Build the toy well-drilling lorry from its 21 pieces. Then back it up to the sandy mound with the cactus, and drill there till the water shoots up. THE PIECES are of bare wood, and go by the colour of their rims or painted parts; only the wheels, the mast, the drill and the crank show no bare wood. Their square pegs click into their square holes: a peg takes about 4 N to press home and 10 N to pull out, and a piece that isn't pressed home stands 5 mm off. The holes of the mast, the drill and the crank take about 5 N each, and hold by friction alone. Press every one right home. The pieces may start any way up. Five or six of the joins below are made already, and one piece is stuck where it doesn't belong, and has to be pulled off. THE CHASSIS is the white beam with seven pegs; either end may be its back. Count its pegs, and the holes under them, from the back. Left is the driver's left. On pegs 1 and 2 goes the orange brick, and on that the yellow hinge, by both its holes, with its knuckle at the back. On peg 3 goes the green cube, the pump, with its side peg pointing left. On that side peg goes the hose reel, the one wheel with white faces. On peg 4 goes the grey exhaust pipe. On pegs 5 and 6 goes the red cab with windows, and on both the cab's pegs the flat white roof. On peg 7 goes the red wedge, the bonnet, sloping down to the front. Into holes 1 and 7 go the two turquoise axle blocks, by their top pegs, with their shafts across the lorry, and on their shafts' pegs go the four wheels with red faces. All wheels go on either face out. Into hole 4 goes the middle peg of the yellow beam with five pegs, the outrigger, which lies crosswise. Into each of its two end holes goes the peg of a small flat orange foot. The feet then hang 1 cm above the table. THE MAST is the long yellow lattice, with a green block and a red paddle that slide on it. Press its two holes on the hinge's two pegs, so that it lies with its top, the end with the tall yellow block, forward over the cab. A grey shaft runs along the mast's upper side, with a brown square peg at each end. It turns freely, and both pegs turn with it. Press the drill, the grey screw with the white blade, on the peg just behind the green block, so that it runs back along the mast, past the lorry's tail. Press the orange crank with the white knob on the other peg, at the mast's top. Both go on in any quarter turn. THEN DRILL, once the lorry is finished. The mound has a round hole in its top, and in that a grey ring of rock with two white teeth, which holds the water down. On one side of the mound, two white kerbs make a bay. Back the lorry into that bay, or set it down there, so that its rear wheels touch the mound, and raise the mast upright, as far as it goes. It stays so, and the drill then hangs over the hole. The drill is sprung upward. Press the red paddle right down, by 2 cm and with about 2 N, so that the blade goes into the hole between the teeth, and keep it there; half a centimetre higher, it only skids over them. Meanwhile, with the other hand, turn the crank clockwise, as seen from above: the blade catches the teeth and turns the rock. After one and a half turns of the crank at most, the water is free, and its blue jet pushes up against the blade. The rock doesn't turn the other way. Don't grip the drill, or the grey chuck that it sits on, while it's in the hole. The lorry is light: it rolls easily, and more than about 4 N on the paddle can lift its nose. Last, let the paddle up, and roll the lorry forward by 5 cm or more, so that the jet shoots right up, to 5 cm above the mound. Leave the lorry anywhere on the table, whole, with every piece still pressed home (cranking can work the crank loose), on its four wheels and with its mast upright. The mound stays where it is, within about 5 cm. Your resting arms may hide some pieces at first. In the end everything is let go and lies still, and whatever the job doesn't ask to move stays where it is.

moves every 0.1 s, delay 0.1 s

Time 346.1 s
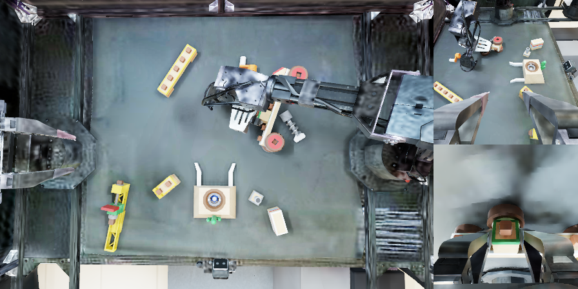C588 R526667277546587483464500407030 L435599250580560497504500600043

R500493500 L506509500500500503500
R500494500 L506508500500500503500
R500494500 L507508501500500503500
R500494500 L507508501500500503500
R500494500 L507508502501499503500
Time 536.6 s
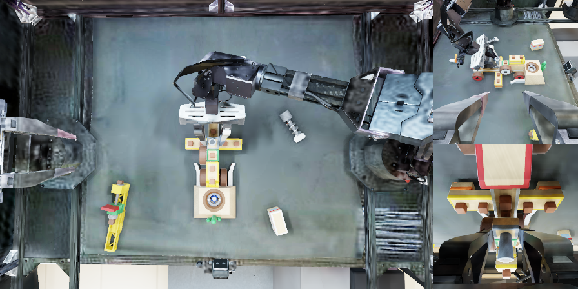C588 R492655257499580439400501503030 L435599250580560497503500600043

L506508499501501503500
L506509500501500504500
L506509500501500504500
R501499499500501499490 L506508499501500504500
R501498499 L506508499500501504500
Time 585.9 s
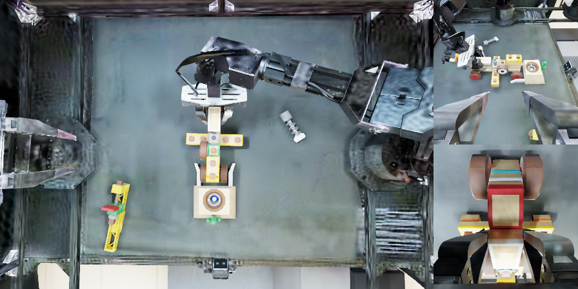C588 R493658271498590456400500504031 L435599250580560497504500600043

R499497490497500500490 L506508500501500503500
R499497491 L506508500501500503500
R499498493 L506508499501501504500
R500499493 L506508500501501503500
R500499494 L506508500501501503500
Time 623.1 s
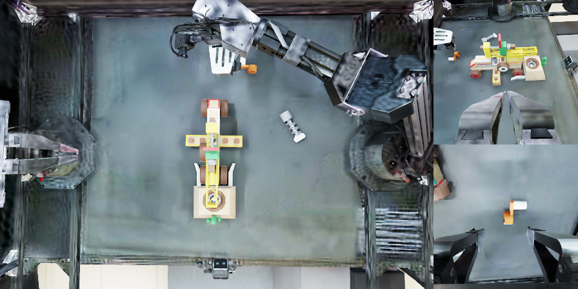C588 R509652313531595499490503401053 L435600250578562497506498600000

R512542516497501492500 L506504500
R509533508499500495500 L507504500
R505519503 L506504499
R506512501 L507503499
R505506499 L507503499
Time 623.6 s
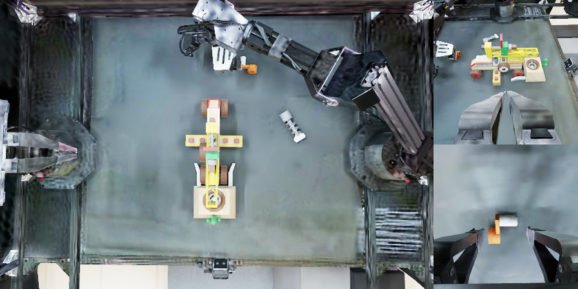C588 R512666318538592496488500401053 L435601250579561497504499600000

R505506500 L506504499
R504504500 L506503499
R505505500 L507503499
R505505500 L507503499
R505504500 L507503499
R504503500 L507503499
R504503499 L507503499
R503503500 L507503499
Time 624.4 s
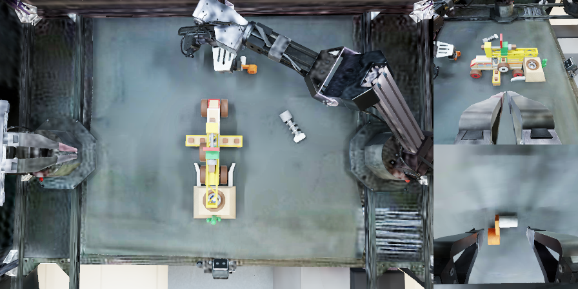C588 R512667318539592496488500401053 L435601250579561497504499600000

R503502500 L507504499
R502502500 L507503499
R503503500 L506503499
R503503500 L507503499
R502502500 L507503499
R503502500 L507504499
R502502500 L507503499
R502501500 L507503499
R502502500 L507503499
R502502500 L507503499
R503507500 L507503499
R505512500 L507503499
R506514500 L507503499
R506515500500501499500 L505502499
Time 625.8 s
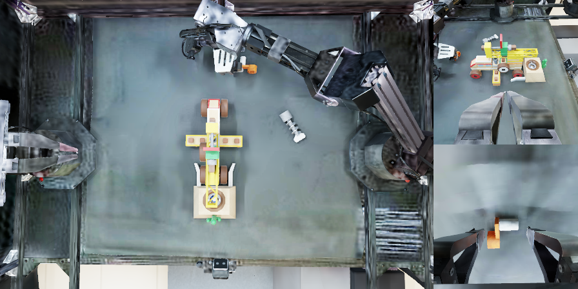C588 R513670318539592495488500401053 L435601250579561497504499600000

R507513501 L505503499
R507512502 L505503499
R506507502 L505504499
R504501501 L505504499
R502498501500501500486 L505504499
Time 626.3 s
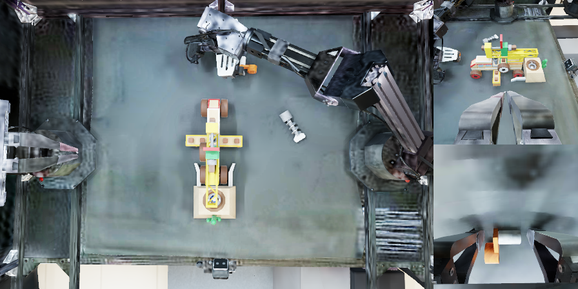C588 R514676318540591495488500401053 L435601250579561497504499600000

R500496502500501500486 L505503499
R500496502500501500460 L505503499
R500497502501500500460 L505503499
R500499502501500500470 L504504499
R500499503501500500470 L505503499
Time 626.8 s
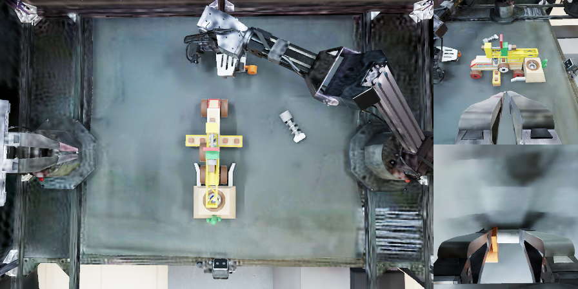C588 R514675318540591494488499401031 L435601250579561497504499600000

R501499501500500499470 L505503499
L505504499
L505504499
R501501502 L505503499
L504503499
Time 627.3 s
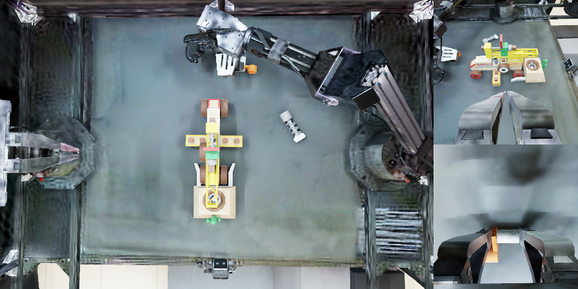C588 R514675318540591494487499401031 L436601250579561497504499600000

L503502499
L503502499
L503503499
L503502500
L503502499
L503502500
L503502500
L503503500
L502502499
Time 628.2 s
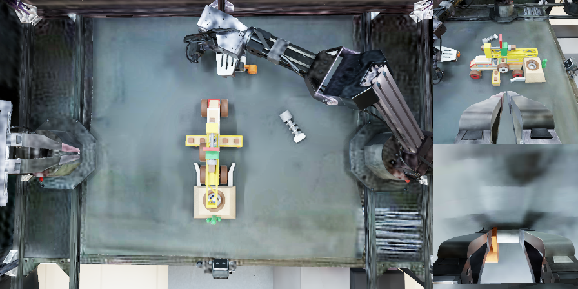C588 R515675318541591495487500401031 L436601250579561497504499600000

L502503500
L503502500
L503502500
L503502500
R499487500 L503502500
R499477500499500500490 L503502500
R497470489490494507490 L502502500
R495470479481489514490 L502502500
R493467471477487520490 L507503501496497504540
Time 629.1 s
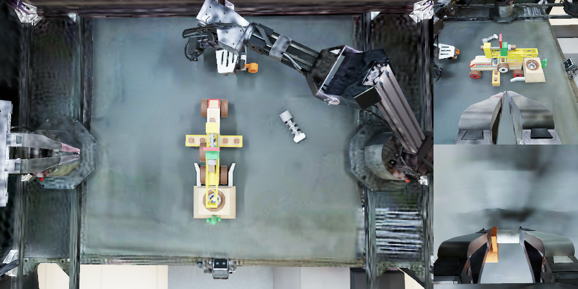C588 R514670316538592489492492401031 L436601250579561497504499600000

R492468466475486522490 L511504502492494508540
R492467464476486525490 L521507507485487514536
R491466462476487526490 L528507510480483518517
R490462464478489528490 L534510514476480520505
R490460464479489530490 L536510517475479519500
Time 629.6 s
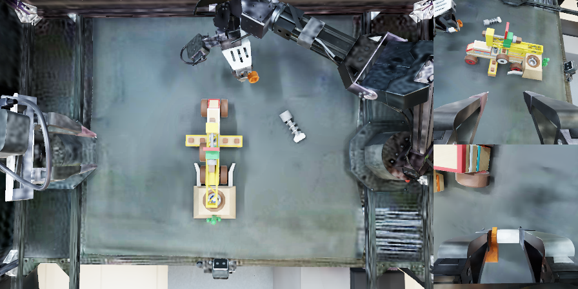C588 R510657303511591461521460411031 L442605252566575495487517598046

R491455464481490531490 L537512521474479518500
R491453465482492533490 L537513524473479517500
R491450467484494534490 L536513529472479515500
R491449469485495535490 L536513533472479514500
R492446472487497535490 L534514538472478512500
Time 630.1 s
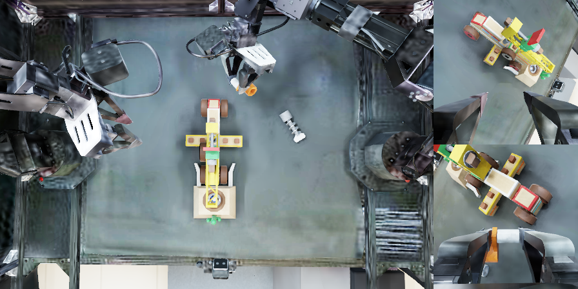C588 R506639289477575438555457428031 L458613261545587480449544574046

R493445474489499536490 L533516542471478511500
R494445478491501536490 L530516546471478510500
R496445482492503535490 L527517548470479509500
R499451487493505530490 L526513536469481506500
R500456490494506526490 L525509522467483503500
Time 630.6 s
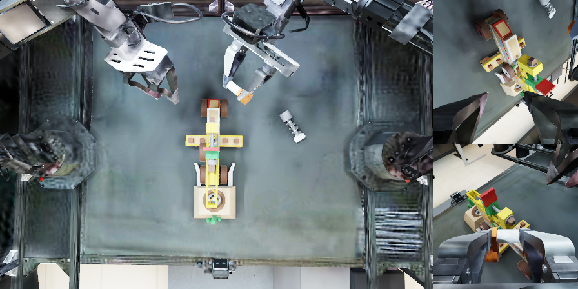C588 R503616281445546430572485433031 L471623280539580455421554528046

R501467493495505520490 L526501507466485501500
R501475495496504516490 L527495498465487500500
R501486497497503509490 L528487492464488499500
R500495498497502504490 L529483489464489498500
R500499498497501501490 L528478489463490498500
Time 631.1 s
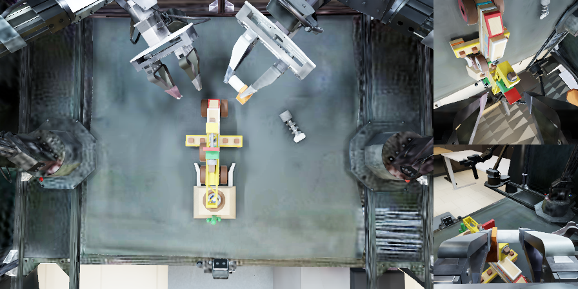C588 R503604279432529433571501429031 L482626282548551429416551480046

R500501497 L527476490463491498500
R500501498 L526475493463491498500
R501501498 L525474496463491498500
R501500498 L523476500462492498500
R500501498 L521477503462493498500
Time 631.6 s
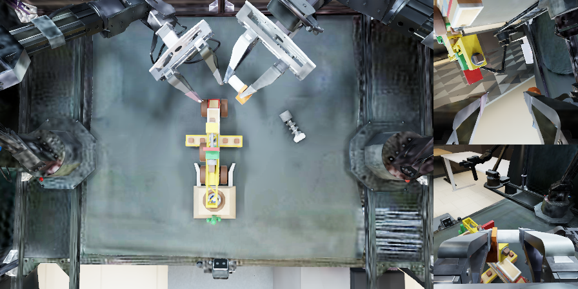C588 R503604279432528433570501429031 L494620281561508421423528443046

L518479506467494498500
L515482507471495498500
R501501498 L514483499481497498500
R501501498 L515484489489498498500
L510486488495500498500
